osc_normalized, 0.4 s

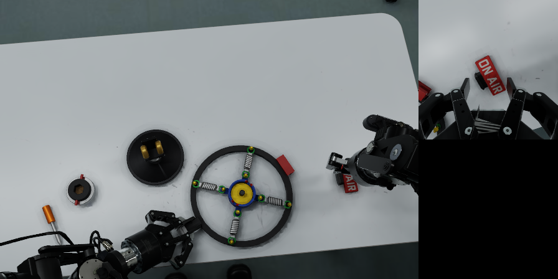R 337 -325 41, 11 -3 -99, -45 -89 -2, 63. L 271 38 21, 34 -75 -57, 91 41 0, 21. Camera 159 14 1044, 28 -4 -96, -13 -99 0

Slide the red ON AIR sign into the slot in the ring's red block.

[-0.001, -0.010, -0.024, 0.041, 0.026, -0.439, -0.61, 0.000, 0.000, 0.000, 0.000, 0.000, 0.000, 1.00]
